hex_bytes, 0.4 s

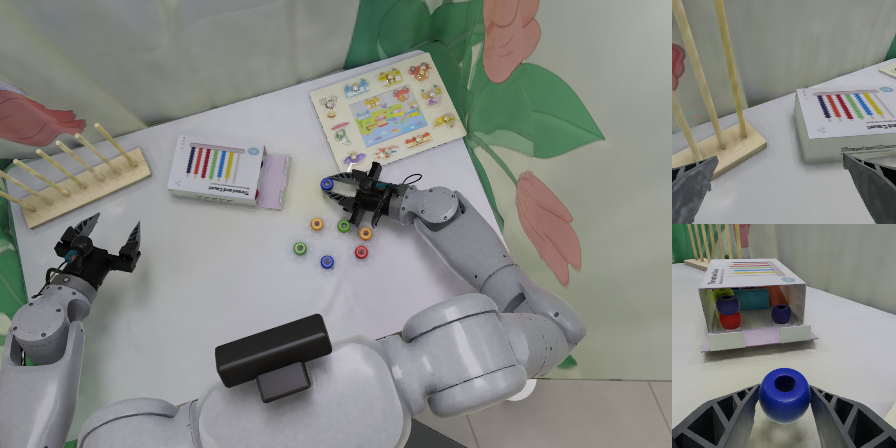R -11 1155 389, -88 33 36, 38 0 93, 28. L -409 1048 276, 19 46 87, 98 0 -21, 78. Camera 1195, 0 97 25, 100 0 0

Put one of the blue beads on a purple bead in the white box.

94C7C8BC180789780DC9D800800800800800800000
